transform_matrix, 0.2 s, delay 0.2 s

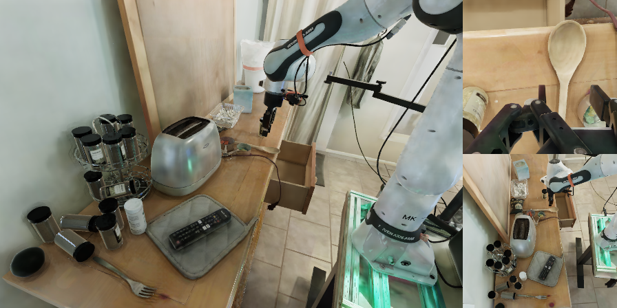R 466 -213 368, 1 14 -99, -9 99 14, 51. Camera 236 610 795, 36 -76 -54, -89 -45 5
matrix: -0.996 -0.094 0.006 0.466 -0.092 0.986 0.139 -0.213 -0.019 0.138 -0.990 0.368; gripper: 0.051

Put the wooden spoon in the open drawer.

matrix: -0.995 -0.094 -0.009 0.479 -0.095 0.986 0.140 -0.204 -0.005 0.141 -0.990 0.364
